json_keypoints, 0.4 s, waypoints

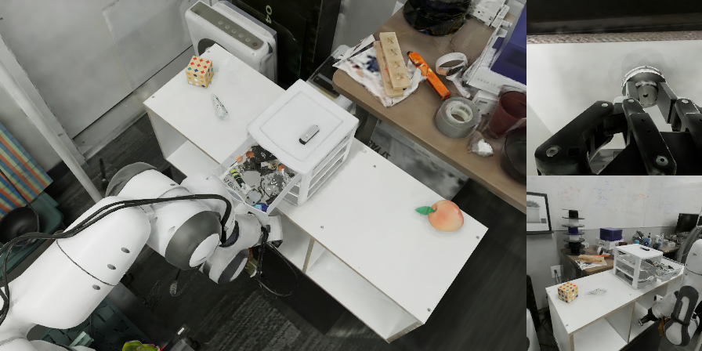R 604 -15 39, 49 -1 -87, 3 100 1, 25. Camera 215 -326 1333, 35 31 -89, 67 -75 0
{"arm": {"points": [545.1, -14.0, 143.2, 603.1, -37.8, 38.4, 604.5, 7.6, 38.7]}}

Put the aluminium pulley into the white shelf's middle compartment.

{"arm": {"points": [550.2, -15.0, 134.1, 608.8, -26.2, 29.4, 609.3, -6.2, 29.5]}}
